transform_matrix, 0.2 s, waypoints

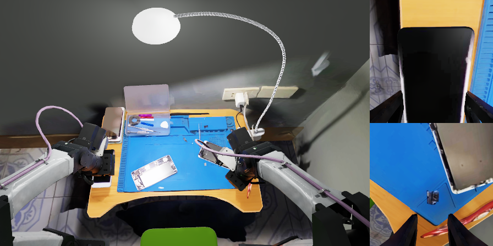R 239 -205 46, 6 3 -100, 75 -67 2, 31. L 259 260 38, 17 2 -98, 8 -100 -1, 63. Camera 19 -34 834, 47 2 -88, 3 -100 0
right matrix: 0.664 0.746 0.057 0.239 0.746 -0.666 0.030 -0.205 0.060 0.023 -0.998 0.046; gripper: 0.031
left matrix: 0.982 0.082 0.173 0.259 0.080 -0.997 0.020 0.260 0.174 -0.006 -0.985 0.038; gripper: 0.063

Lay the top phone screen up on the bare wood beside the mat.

right matrix: 0.664 0.744 0.073 0.243 0.745 -0.667 0.029 -0.199 0.071 0.035 -0.997 0.025; gripper: 0.032
left matrix: 0.981 0.084 0.175 0.258 0.082 -0.996 0.016 0.260 0.176 -0.002 -0.984 0.019; gripper: 0.059
